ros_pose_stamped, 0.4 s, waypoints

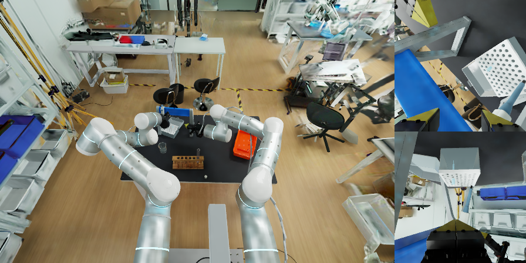R 870 132 176, 47 84 -26, -87 49 -1, 0. L 900 281 236, 71 -27 -66, -31 71 -63, 45. Camera -80 48 1269, 63 -1 -77, 1 -100 2
right_pose: {position: {x: 0.8704, y: 0.1322, z: 0.1755}, orientation: {x: -0.403, y: 0.683, z: 0.307, w: 0.527}}
right_gripper: {position: 0.0000}
left_pose: {position: {x: 0.9001, y: 0.2807, z: 0.2360}, orientation: {x: -0.278, y: 0.867, z: -0.257, w: 0.325}}
left_gripper: {position: 0.0452}

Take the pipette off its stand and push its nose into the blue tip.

left_pose: {position: {x: 0.8835, y: 0.3238, z: 0.1958}, orientation: {x: 0.014, y: 0.926, z: -0.026, w: 0.376}}
left_gripper: {position: 0.0446}
